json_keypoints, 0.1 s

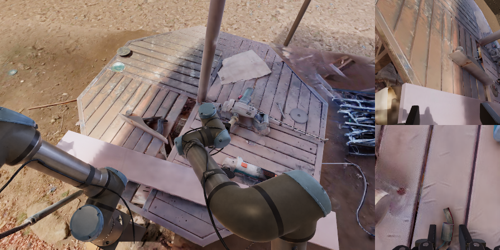R 577 0 19, 3 -25 -97, -99 -16 1, 30. L 227 801 189, 66 -51 -55, 6 -69 72, 71. Camera 94 -50 1015, 46 21 -86, 41 -91 0
{"right": {"points": [573.5, 29.7, 135.6, 602.0, 3.9, 19.2, 552.9, -4.2, 19.6]}, "left": {"points": [148.2, 862.5, 255.1, 230.0, 769.4, 221.9, 224.3, 832.1, 156.4]}}

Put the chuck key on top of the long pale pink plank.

{"right": {"points": [573.5, 29.5, 136.6, 587.9, 1.5, 20.3, 567.7, -1.8, 20.4]}, "left": {"points": [148.1, 862.4, 255.2, 230.0, 769.3, 222.0, 224.3, 832.3, 156.5]}}
